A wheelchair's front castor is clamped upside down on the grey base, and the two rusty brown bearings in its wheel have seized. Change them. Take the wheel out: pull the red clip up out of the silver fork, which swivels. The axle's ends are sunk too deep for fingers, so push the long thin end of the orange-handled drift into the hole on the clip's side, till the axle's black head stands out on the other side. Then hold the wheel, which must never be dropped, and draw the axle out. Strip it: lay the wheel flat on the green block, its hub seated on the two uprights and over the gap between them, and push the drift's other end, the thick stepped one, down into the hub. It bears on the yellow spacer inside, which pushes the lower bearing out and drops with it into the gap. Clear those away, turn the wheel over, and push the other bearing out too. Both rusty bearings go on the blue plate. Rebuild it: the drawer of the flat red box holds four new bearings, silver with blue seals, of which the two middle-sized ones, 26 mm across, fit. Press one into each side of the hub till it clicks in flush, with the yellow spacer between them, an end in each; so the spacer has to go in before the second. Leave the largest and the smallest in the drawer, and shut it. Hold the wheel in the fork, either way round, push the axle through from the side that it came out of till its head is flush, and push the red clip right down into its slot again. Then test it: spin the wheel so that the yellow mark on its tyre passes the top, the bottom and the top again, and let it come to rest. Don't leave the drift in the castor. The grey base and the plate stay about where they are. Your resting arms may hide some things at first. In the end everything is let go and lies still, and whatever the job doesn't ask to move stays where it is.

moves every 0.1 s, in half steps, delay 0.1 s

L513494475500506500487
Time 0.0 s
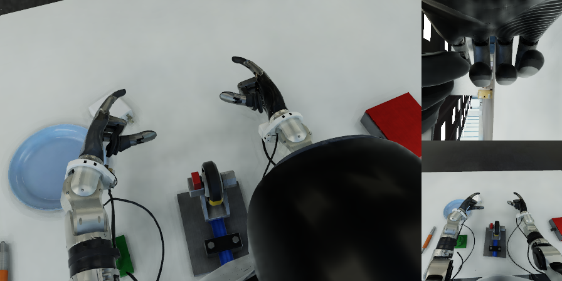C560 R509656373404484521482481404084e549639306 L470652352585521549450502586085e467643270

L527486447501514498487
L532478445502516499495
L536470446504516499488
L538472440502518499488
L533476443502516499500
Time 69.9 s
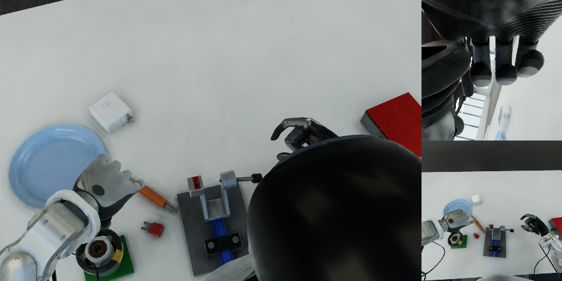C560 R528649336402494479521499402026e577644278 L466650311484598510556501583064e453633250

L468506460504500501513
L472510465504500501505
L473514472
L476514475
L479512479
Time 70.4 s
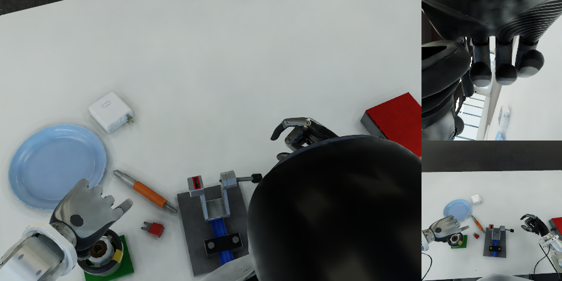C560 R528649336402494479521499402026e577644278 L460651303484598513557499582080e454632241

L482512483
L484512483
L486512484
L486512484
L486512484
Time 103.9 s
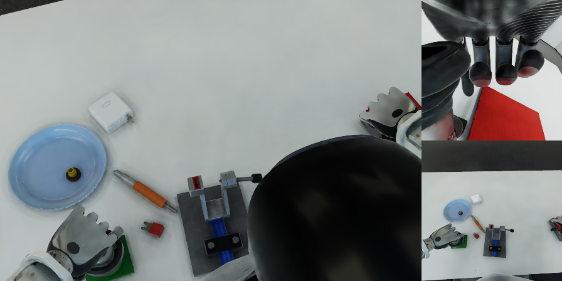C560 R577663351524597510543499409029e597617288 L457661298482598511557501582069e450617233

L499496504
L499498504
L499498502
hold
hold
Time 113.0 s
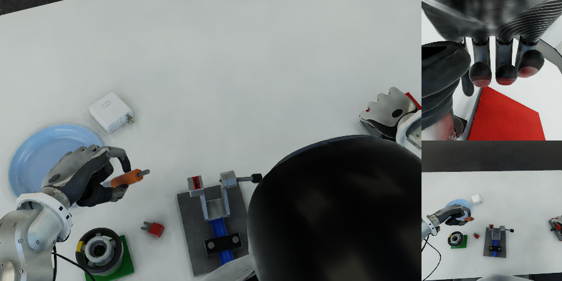C560 R577663351524597510543499410028e597617288 L470639317567573515498483598016e452630245

L467464449500470440490
L464476442500470440490
L464480442502470442490
L462484437500470440490
L458486434500470442490
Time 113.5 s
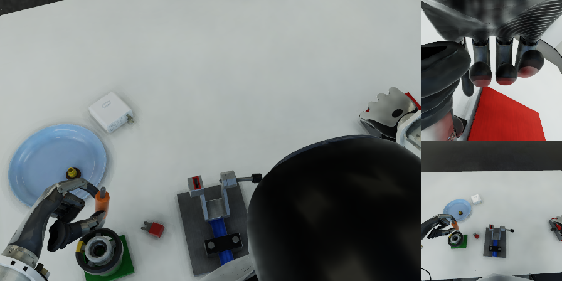C560 R577663351524597510543499410028e597617288 L463635305587537533467494594016e460632231

L473488457503482461490
L486490482503492482490e517506492
L497494497
hold
hold
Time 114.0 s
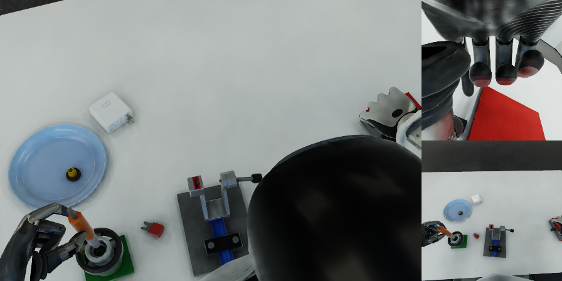C560 R577663351524597510543499410028e597617288 L458634298589518542457502590016e466633226

hold
L501506498499500502490
L502514499500500506490
L502522499
L502526501
L502518501
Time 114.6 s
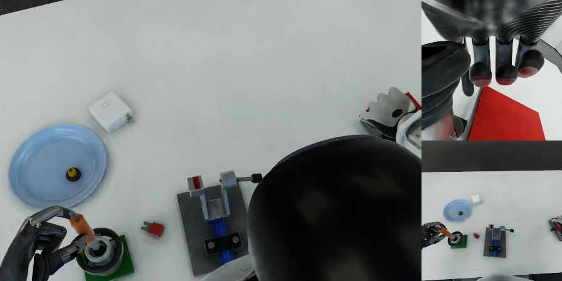C560 R577663351524597510543499410028e597617288 L458636298588520542457501590016e467633226

L502516501
L502520501
L502524501
L502526501
L502524499
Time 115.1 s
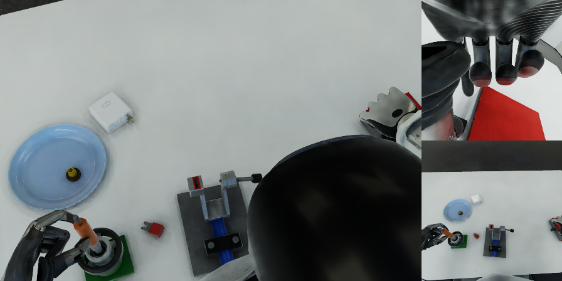C560 R577663351524597510543499410028e597617288 L458640298588520543456501590016e468635227

L502522499
L502516499
L504516501
L504518501
L504518501
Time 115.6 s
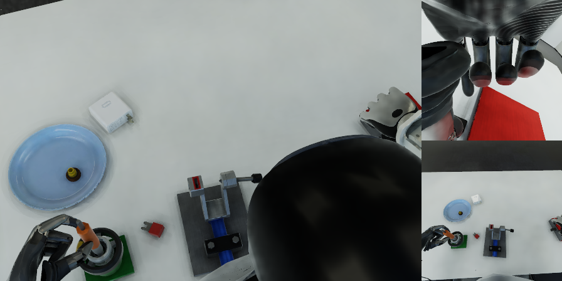C560 R577663351524597510543499410028e597617288 L458644298588520543456500590016e469636228

L502512501
L502506501
L502504501
L504502499
L504502499
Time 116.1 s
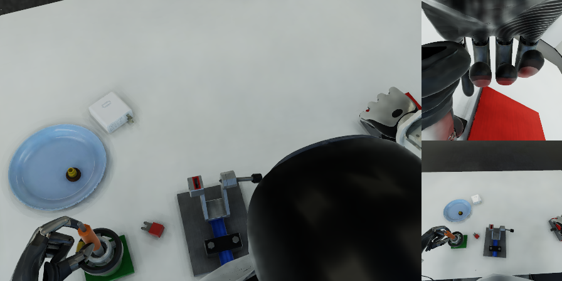C560 R577663351524597510543499410028e597617288 L458645298588520543456501590016e470637229

L504502501
hold
hold
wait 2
L500480500
L500460500
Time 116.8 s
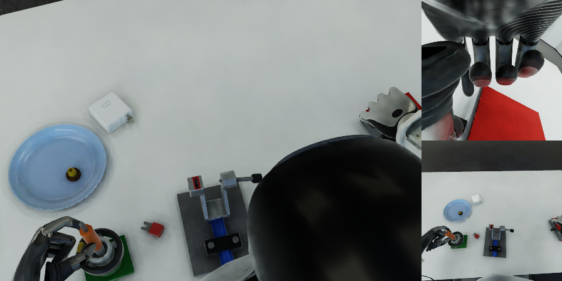C560 R577663351524597510543499409028e597617288 L459645298588520542457501590016e469636229

L500444500
L500440500
L480452505499500512490
L462462508495504526490
L434478513489506545490
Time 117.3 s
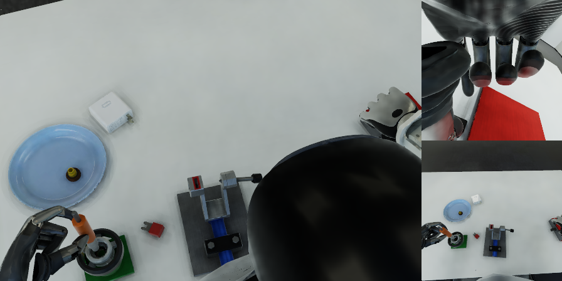C560 R577663351524597510543499409028e597617288 L458636298588525540459500591016e465632227

L417492514484506558490
L409506514482506565490
L409512512481508567490
L424532510483508568490
L440548506481510567490
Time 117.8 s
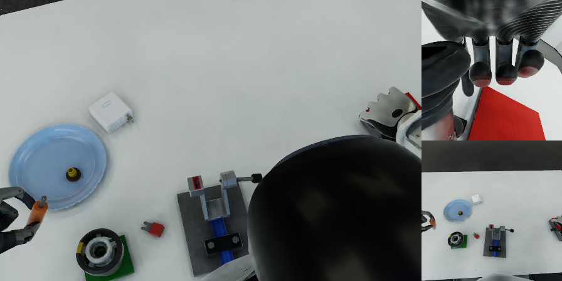C560 R577663351524597510543499409028e597617288 L441635302570566528468494595016e453626234

L455562504481510567490
L463564504482510570490
L470572504482510570490
L471574506482512572490
L474578505482512572490
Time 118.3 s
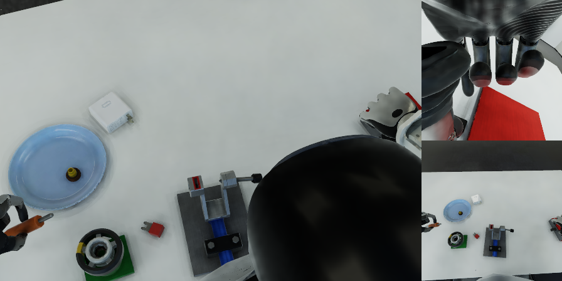C560 R577663351524597510543499409028e597617288 L434650303530595511480495598016e451625237

L473578507482512572490
L475572508486510565490
L476564506489508555490
L482548505494504536490
L486534504499502518490
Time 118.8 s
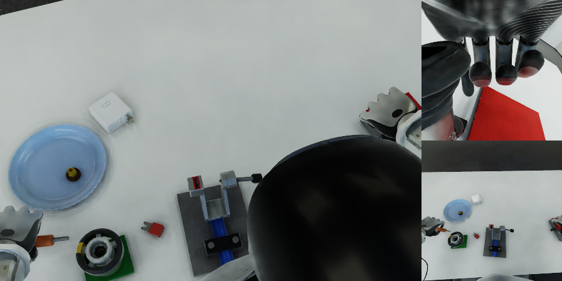C560 R577663351524597510543499409028e597617288 L431668303487599498491501600016e453629239

L486524504500500508490
L487520503
L489516503
L491514502
L491504504
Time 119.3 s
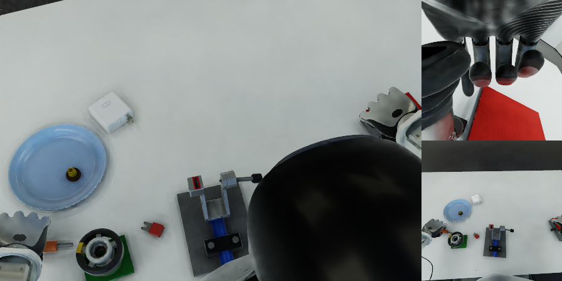C560 R577663351524597510543499409028e597617288 L430674303482598497493502600016e454631240

L491498504
L491498502
L491496502
L491498502
L491498502
L492498500
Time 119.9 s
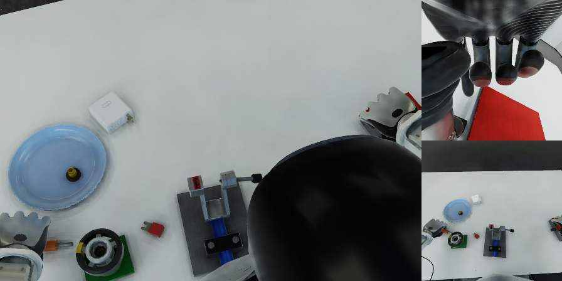C560 R577663351524597510543499409028e597617288 L430675304482598498492501600016e454631240

L496498501
L496498501
L496498499
hold
L498496499502498501514
L498494499
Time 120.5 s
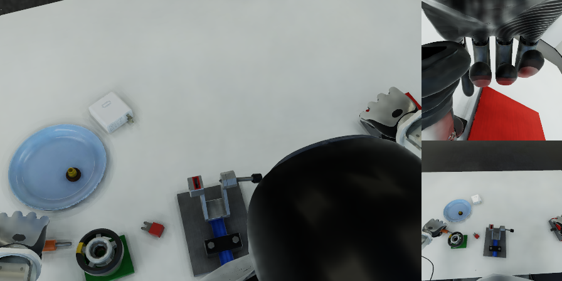C560 R577663351524597510543499409028e597617288 L429675304481598498492501600016e454631240

L499494502502500501510
L503494503
L504496501
L504496501
hold
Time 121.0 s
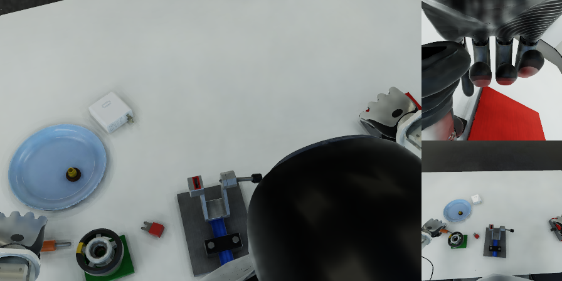C560 R577663351524597510543499409028e597617288 L429674304481598498491500600024e454631240

hold
hold
hold
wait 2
R500518500 L500482500
R500530500 L500468500
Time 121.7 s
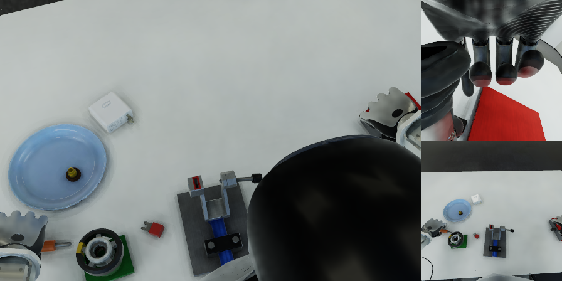C560 R576663351523597510542499409028e597617288 L429673304480598498491500600024e454631240

R500530500 L499470502
R501518502 L501474502
R501512502 L499476502
R499510502 L499476502
R499508502 L499480502
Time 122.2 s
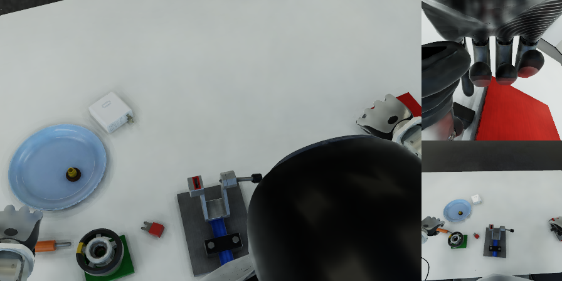C560 R576668351523597509542499409028e596620288 L429667304480598498491500600024e453629239

R499506502 L500484500
R499510502 L500490500
R498514501 L500496500
R498512501
R499506502
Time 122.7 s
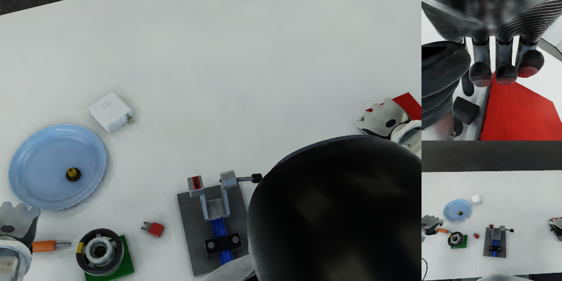C560 R576670350523597509542499409028e596621288 L429665304481598498492500600024e453628238

hold
R499500504502500501479
R497498503502500501479
R498498501501500498489
R498498501501500498490
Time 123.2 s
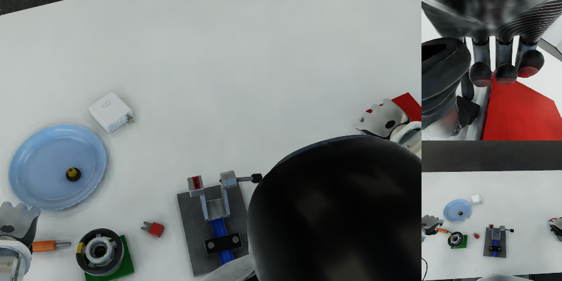C560 R576671351523597510542499409013e595622288 L429665304481598498492500600024e453628238

R498498501500500500490
hold
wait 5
R479500492
R459500482
R447500475
